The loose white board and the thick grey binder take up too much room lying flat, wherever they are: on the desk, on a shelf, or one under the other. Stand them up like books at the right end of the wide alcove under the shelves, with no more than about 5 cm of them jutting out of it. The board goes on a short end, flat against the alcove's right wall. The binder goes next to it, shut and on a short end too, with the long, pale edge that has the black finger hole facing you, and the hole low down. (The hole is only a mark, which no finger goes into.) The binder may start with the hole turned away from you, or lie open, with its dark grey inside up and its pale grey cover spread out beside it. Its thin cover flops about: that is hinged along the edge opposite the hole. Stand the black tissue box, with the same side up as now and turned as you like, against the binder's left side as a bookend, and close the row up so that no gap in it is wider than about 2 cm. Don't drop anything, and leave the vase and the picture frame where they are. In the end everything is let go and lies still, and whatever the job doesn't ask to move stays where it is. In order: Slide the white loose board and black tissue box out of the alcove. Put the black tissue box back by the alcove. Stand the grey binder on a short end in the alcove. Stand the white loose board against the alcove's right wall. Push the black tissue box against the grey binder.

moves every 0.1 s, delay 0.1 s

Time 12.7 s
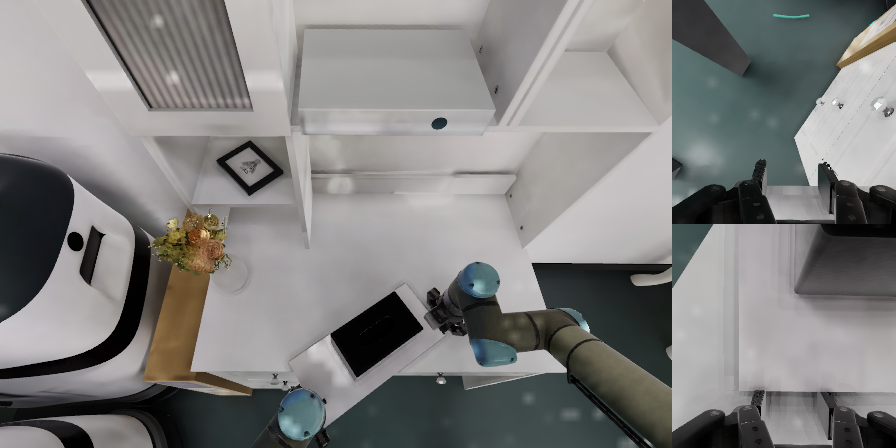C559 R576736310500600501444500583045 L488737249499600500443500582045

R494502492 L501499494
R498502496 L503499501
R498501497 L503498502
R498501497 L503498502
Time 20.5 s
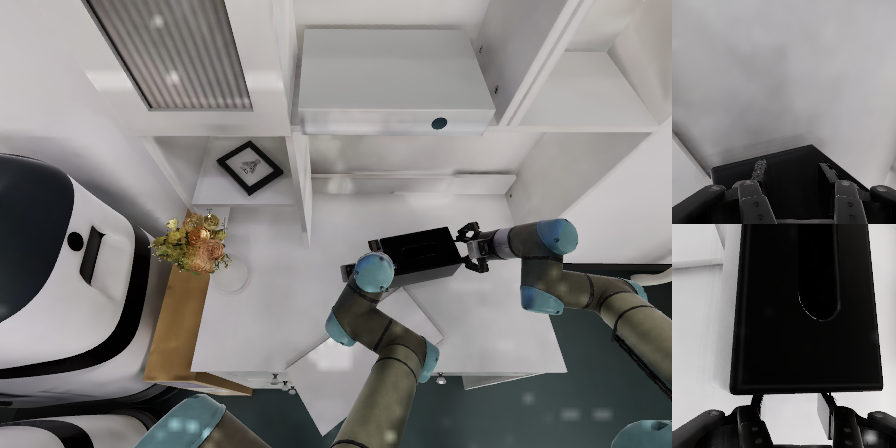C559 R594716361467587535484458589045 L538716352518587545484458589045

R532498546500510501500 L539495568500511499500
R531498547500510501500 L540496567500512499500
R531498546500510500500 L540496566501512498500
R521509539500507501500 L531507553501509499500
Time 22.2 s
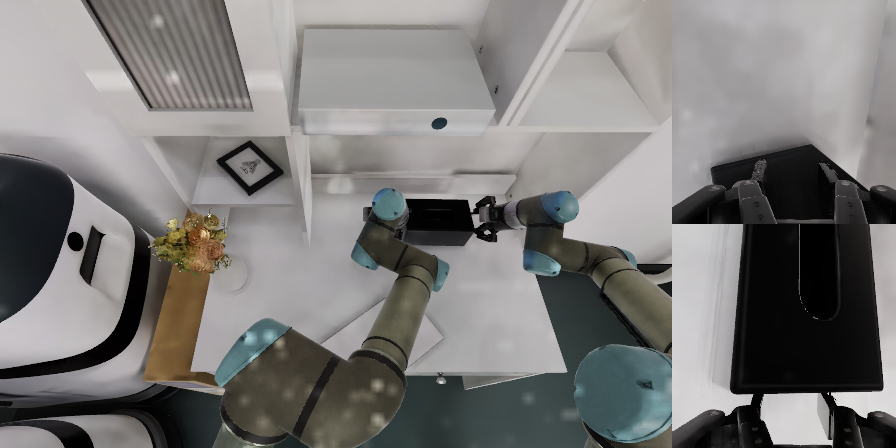C559 R611724386473587540500458591045 L555725387527588540500458591045

R518480491 L483478490
R519467487 L483468487
R511457482502497496500 L484462480
R509455482503495493500 L480464477
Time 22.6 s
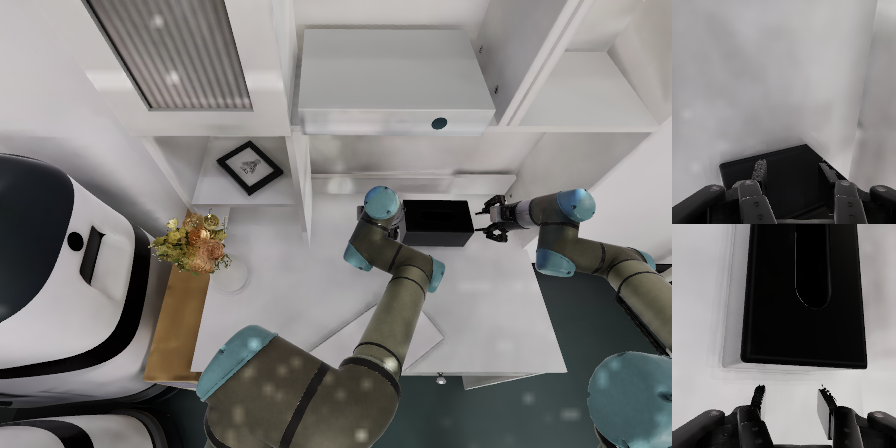C559 R617716382472587540499458591045 L549715382528587540500458591045

R495450483508485482513 L466468465
R483446485512477474513 L455470456498500500500
R471446487515470467520 L446475448
R469448488515470466508 L446478448498501500500
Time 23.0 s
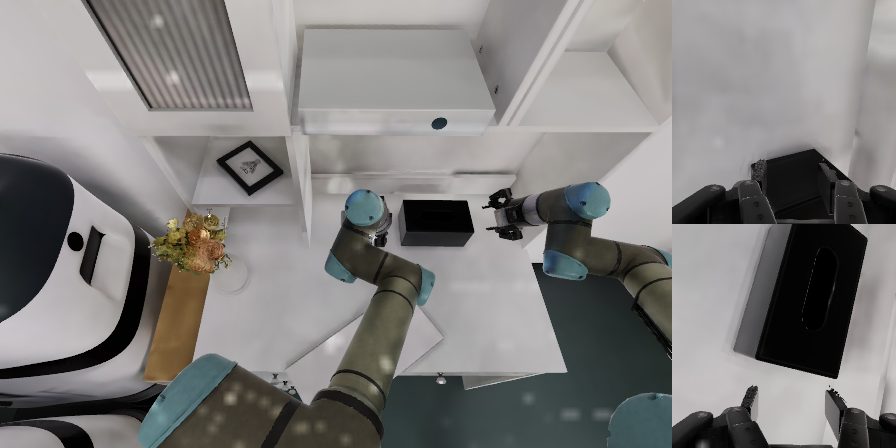C559 R612698376487588546464453580058 L534704368528588539500460591045

R464451488515471465514 L445482446
R463450488515471465507 L444483446
R460450488515472465514 L444484446499500500500
R459450488514473464507 L444485446
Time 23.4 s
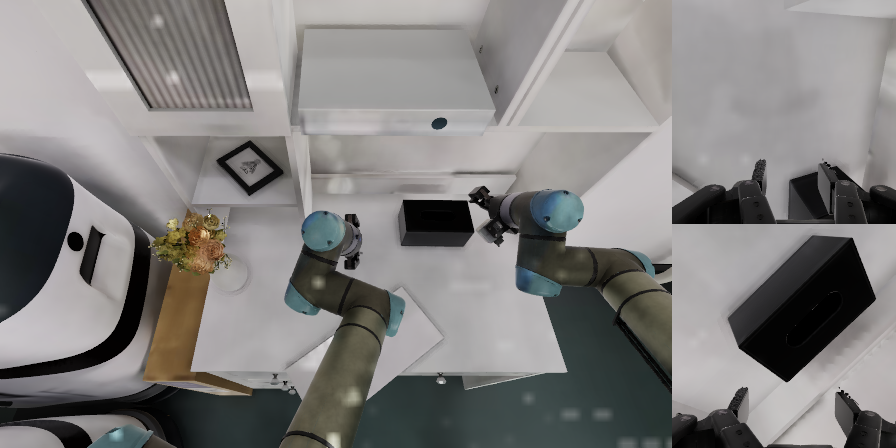C559 R599680371505580560420467551072 L514699348528588538501460592045

R456450488514475464513 L444486446
R455448487514475463507 L443488445
R453447487514476463507 L444488446
R452447486514476462500 L444488445501500499500
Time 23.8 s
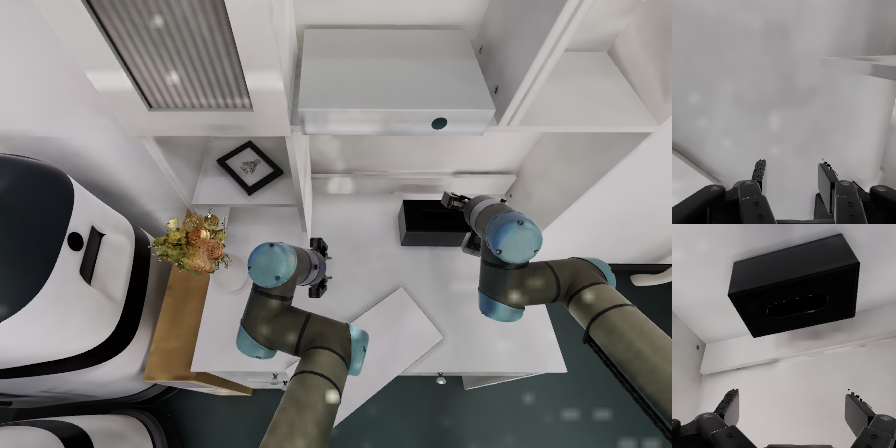C559 R582663367516562576402504518086 L493694329528589537501461592045

R450446486514478462500 L445489444
R449445484514479462500 L444489444502500500500
R446443485514480461500 L447489446
R445443486514481461500 L448490448502499500500
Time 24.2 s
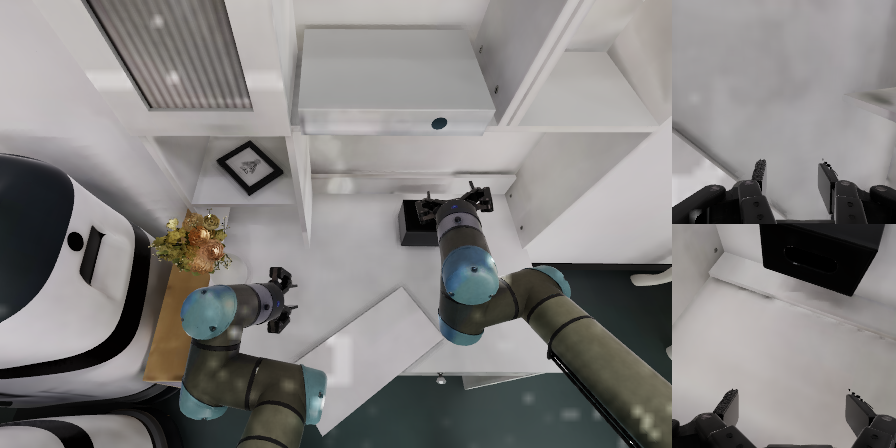C559 R566646362519542589410543498086 L476690311528588539501460591045

R444441489513482461500 L461493460
R444441489513484461500 L470495470
R444440493512485461500 L487498486
R444440494511486462500 L494499493
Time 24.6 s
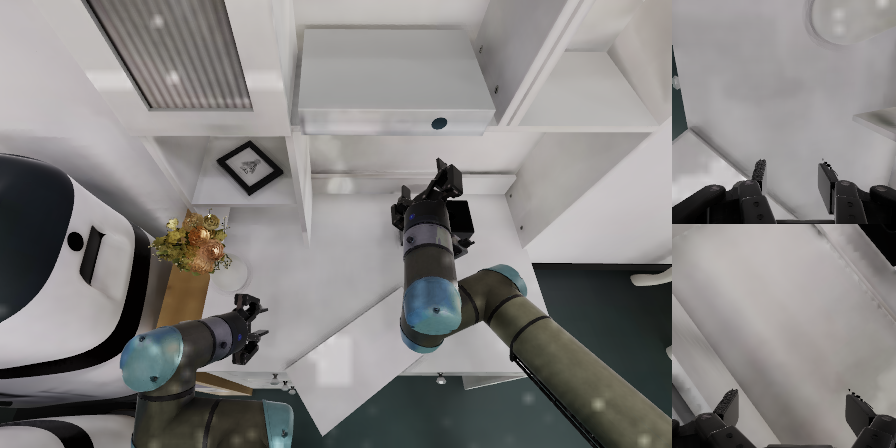C559 R542624357512517598449586491086 L461687297528587540500458591045

R446442498510488464500
R447444498510490465500
R460456500508493473500
R471466499506495480500
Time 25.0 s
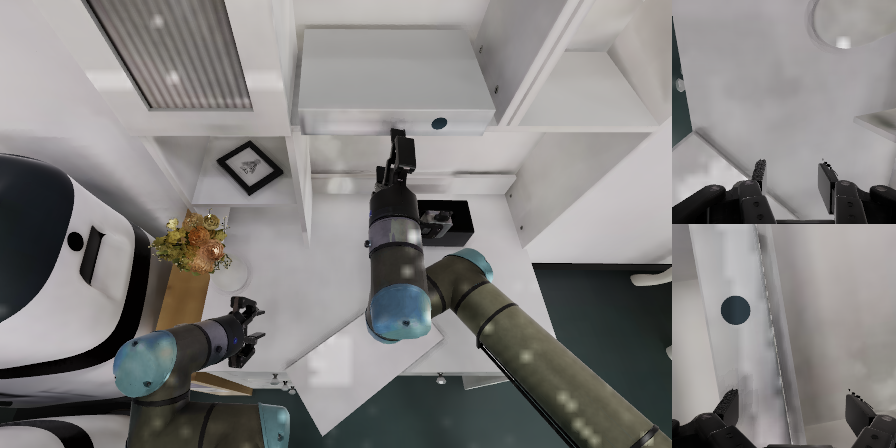C559 R523605357502503600492600498086 L461687297528587540500458591045

R487482500503497491500
R494490500501499496500
R500496501
R501496500
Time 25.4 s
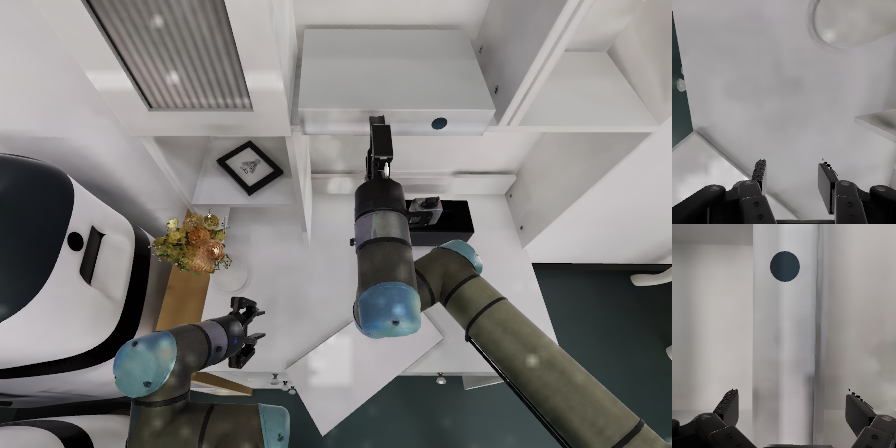C559 R520601357500501600500600499086 L461688297528587540500458591045

R501495500
R501496500
R501496500
R501497500
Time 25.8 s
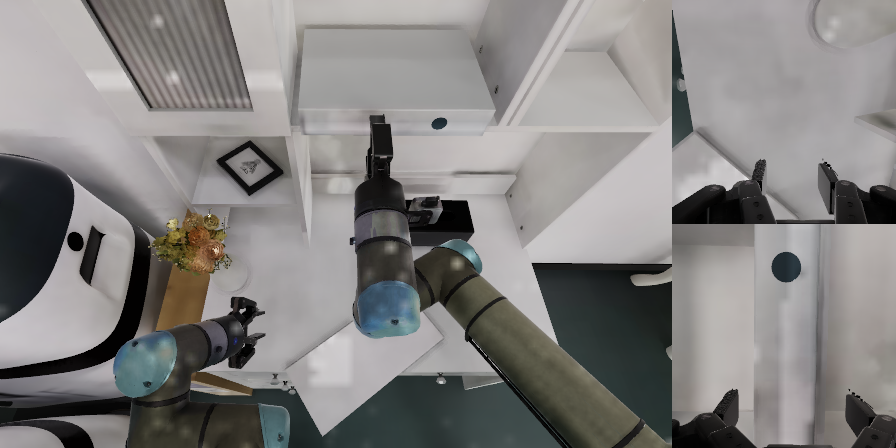C559 R520601357500501600500600499086 L461688297528587540500458591045

hold
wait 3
R500499509
R500498518
R499500525
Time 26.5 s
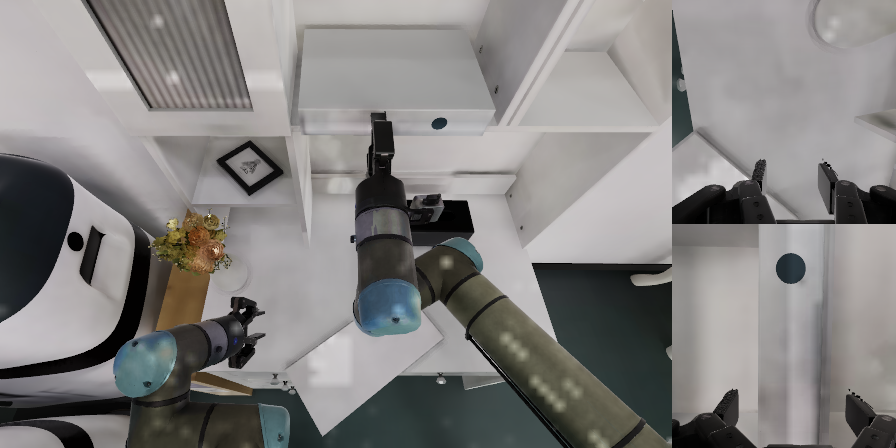C559 R520600358500500600500600500086 L461688297528587540500458591045

R499502525
R499503522
R499503519500499500500
R499504511500499500460
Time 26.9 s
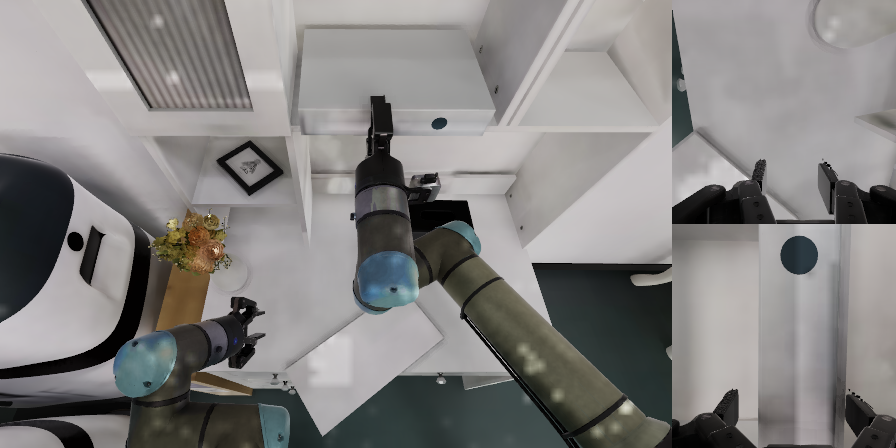C559 R520599367500500600500600500086 L461688297528587540500458591045

R499503505500499500460
R499502501500500500460
R499502501500500500460
R499502501500500500460
